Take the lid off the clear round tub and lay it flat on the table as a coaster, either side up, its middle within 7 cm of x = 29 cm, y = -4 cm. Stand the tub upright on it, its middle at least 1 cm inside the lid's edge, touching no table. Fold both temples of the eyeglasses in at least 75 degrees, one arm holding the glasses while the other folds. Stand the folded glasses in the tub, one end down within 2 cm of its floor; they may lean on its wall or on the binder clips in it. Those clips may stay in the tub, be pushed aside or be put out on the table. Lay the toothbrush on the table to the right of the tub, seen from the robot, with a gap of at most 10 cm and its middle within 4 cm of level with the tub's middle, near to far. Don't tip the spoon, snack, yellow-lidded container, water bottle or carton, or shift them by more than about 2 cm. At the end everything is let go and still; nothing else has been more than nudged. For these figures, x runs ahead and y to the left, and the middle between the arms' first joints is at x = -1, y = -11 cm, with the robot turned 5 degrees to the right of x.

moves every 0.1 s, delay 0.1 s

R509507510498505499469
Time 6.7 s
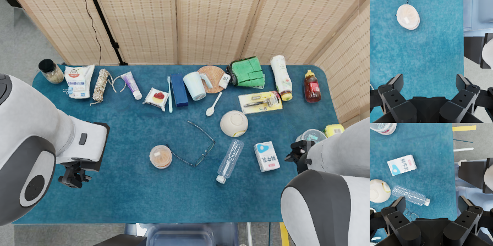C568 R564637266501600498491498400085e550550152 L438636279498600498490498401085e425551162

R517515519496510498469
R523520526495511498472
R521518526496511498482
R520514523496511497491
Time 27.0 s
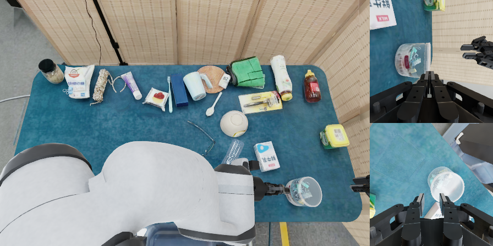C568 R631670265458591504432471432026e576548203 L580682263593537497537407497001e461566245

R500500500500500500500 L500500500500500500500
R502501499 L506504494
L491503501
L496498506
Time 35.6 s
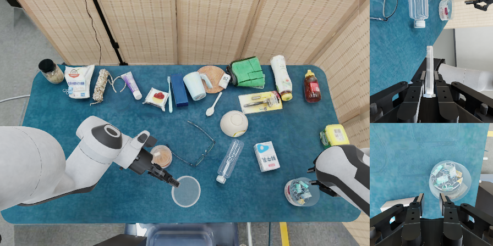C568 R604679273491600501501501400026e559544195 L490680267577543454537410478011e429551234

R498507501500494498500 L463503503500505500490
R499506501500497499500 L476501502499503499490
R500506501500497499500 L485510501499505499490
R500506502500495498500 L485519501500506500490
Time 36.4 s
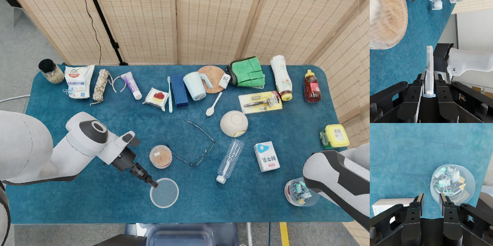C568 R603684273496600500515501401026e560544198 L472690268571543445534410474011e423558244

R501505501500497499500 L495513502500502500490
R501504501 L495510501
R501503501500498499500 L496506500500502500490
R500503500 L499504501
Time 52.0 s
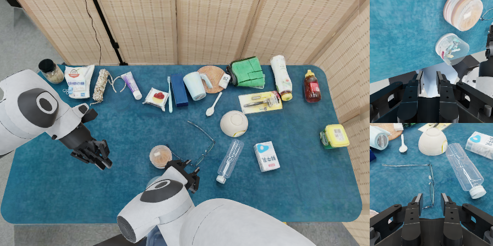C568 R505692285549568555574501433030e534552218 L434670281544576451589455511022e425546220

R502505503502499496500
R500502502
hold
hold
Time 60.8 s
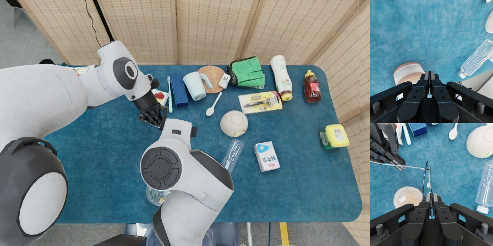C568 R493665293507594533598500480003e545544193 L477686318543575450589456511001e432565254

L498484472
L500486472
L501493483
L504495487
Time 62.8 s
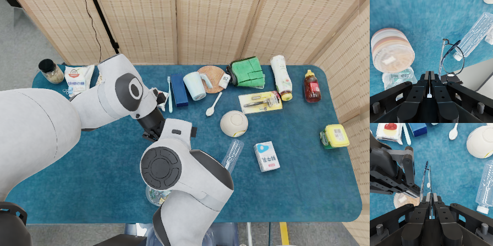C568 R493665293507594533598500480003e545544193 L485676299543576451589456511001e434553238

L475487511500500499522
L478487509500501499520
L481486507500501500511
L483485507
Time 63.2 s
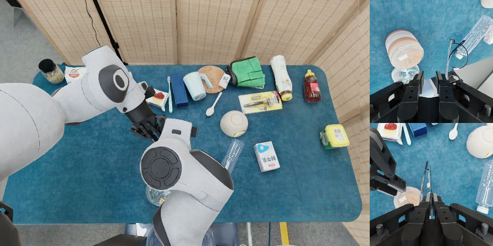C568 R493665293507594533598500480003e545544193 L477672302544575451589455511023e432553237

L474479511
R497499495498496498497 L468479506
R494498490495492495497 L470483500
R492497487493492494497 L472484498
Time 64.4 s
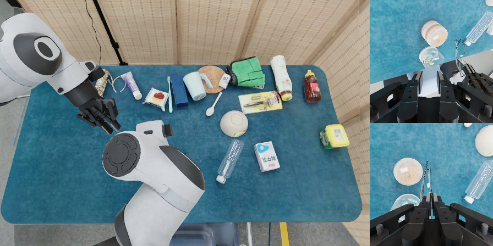C568 R486663283518597515597480511003e543544194 L441650305544576452589455511024e425549230

R492497488492492496497 L470483500
R493497488492492496497 L469482499
R492497488491492496497 L469483499
R492497489491492497497 L470483499
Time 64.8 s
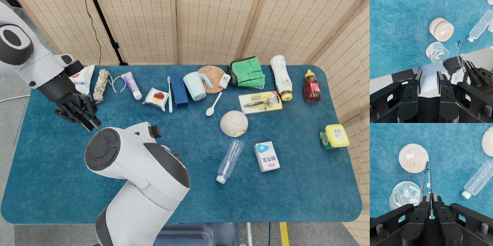C568 R483662278523597507594476525003e541545196 L429643305544576452589455511024e423549229

R493496489491492497497 L470483500
R492497487491491497497 L469483500
R492497487491492497497 L469484501
R490496485489491497497 L482491500
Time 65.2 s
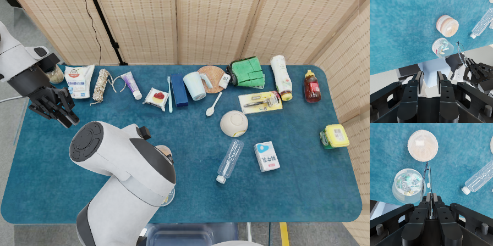C568 R480661273527596498589476540003e539545200 L416636305544576452589455511024e420549229

R489496484487488496497 L496498500
R488495482486488497497 L503502500
R489495484487489498497
R494496490491493499497 L498500500
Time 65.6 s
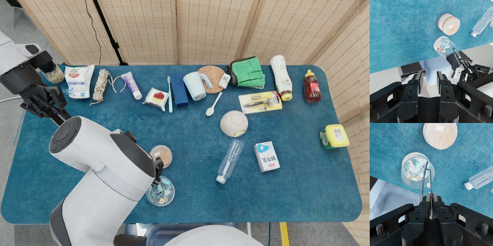C568 R476660268532594488580480556003e536547204 L414635305544576451589455510024e419550230

R495499492492494499497
R495502491490492499497
R495502491490493499497
R496503496493495499497
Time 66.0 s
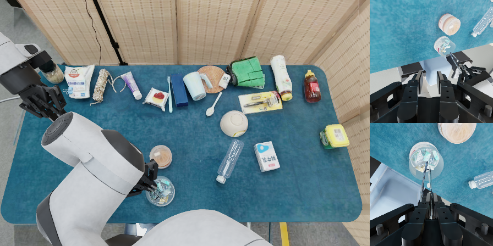C568 R474660263536591478572488568003e534549208 L414635305544576451589456511024e419550230

R499504497494495500497
R499506497493495500497
R499506498493495500497
R499505498494496500497
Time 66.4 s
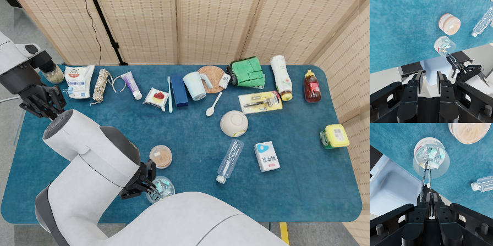C568 R473663262538588473567494574003e532551213 L414635305544576451589456511024e419550230

R499502498497498500497
R500499498
R500497499
R501498499
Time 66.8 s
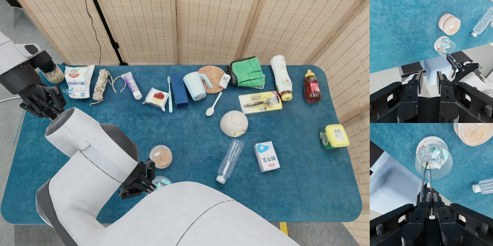C568 R473664262539587470565497576003e531552215 L414635305544576451589456511024e419550230

R501499498
hold
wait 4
R498514500
R496528500
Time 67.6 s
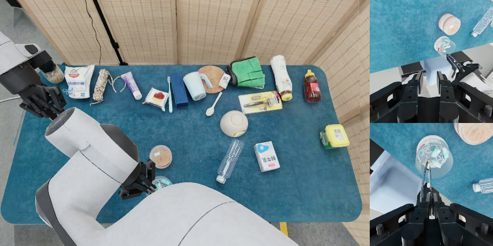C568 R473664262539587470565497576003e531552215 L414635305544576451589456511024e419550230

R496525501
R497520501501499500497
R497514501
R497514500
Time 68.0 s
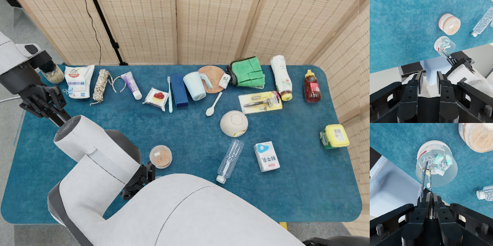C568 R471673262539587470564497576003e529554219 L414635305544576451589456511024e419550230

R500516499500496500497
R501512500501493500497
R500509498501494500497
R499509496502495499497
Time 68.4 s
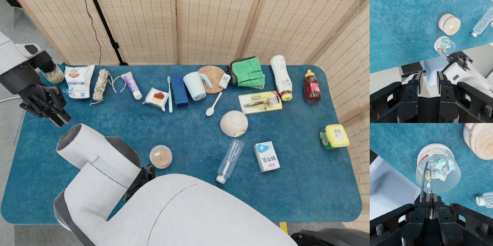C568 R471678261541587473559497580003e527556220 L414635305544576451589456511024e419550230

R500507497503495498497
R501507496504495497497
R500507495505497497497
R500509495506500496497
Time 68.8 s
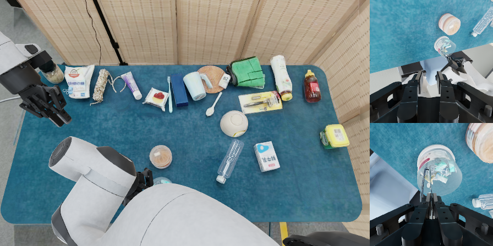C568 R471679259545587480554492584003e526556219 L414635305544576451589456511024e419550230

R500510495507500496497
R500510496505500496497
R499508499
R500507501
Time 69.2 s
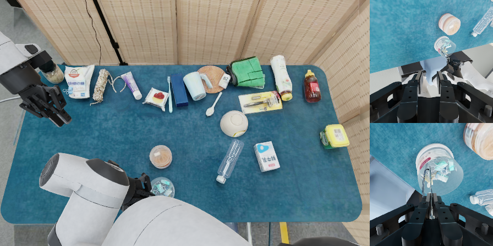C568 R470680257549586487553482583003e525556218 L414635305544576451589456511024e419550230

R501506502
R501506501
R501506501
R501506501
R501506501
R501506501
R501506501
R501506501
R501506501
R500506501
R501506501
R500504501500500501521
R500502500500500501521
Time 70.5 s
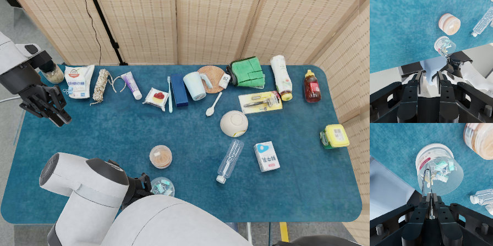C568 R470681257550586487553482583004e524556218 L414635305544576451589456511024e419550230

R500502500500500501518
R500500500500500500510
R495492501
R490484502
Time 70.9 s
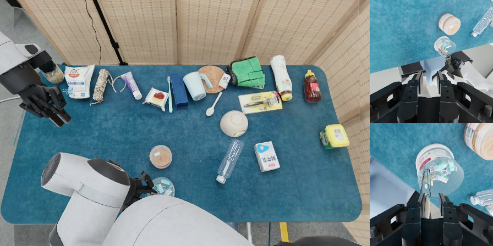C568 R470681257549586487553483583024e525556218 L414635305544576451589456511024e419550230

R484470504
R482464505
R488467517502503501500
R493473529505506503500
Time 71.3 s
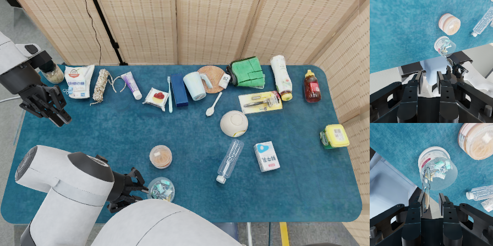C568 R464669259549586487554482583024e525555216 L414635305544576451589456511024e419550230

R503489537506507504500
R507500536507507504500
R508507534507508504500
R504505520504504503500
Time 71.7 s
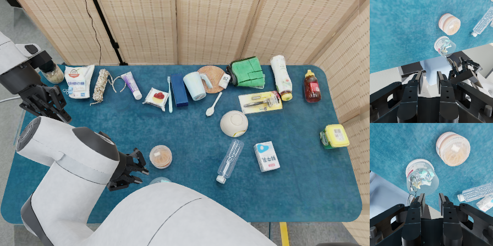C568 R465664274542590490563478574024e527554217 L414635305544576451589456511024e419550230

R505502521504504503500
R505503527506506504500
R509504537507508505500
R507503523504505503500
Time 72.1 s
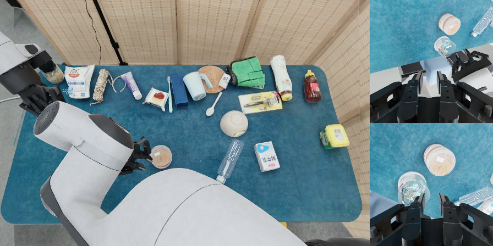C568 R468665284536593493571477567024e528554219 L414635305544576451589456511024e419550230

R503503520504504503500
R502503525505506504500
R509504538506509505500
R507504525503505503500
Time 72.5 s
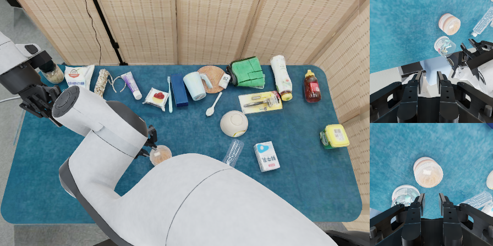C568 R470666293531595497576477560024e530555220 L414635305544576451589456511024e419550230

R502504521503504503500
R502504525505507504500
R509506538506509505500
R507506524503505503500
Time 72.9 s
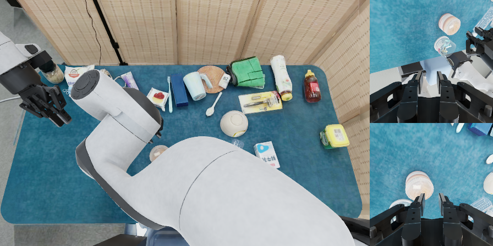C568 R473667306525597500584479549024e531556224 L414635305544576451589456511024e419550230

R502506520503504503500
R501505525505507505500
R508509538505509506500
R506509524502505504500
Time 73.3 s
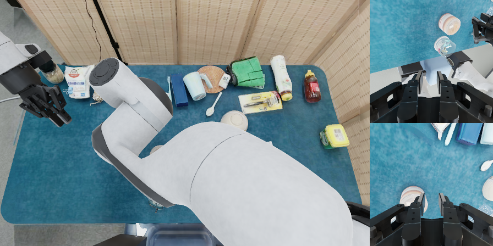C568 R476669317519598504590481540024e532558228 L414635305544576451589456511024e419550230

R500508520502505504500
R499507524504507505500
R507512537505508506500
R506511524502505503500
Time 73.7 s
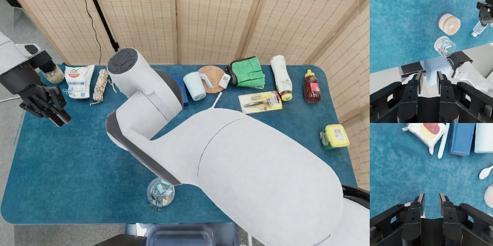C568 R478672327512599507594486530024e533561233 L414635305544576451589456511024e419550230

R501509519502505504500
R499508524503507505500
R506513533504508506500
R506514523502505504500
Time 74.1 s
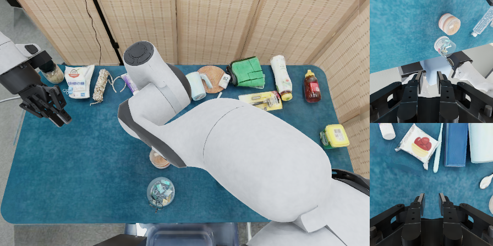C568 R480676338507599510598492520024e533565238 L414635305544576451589456511024e419550230

R500508515501504503500
R498504513501504503500
R502507517501504503500
R503510515501503503500
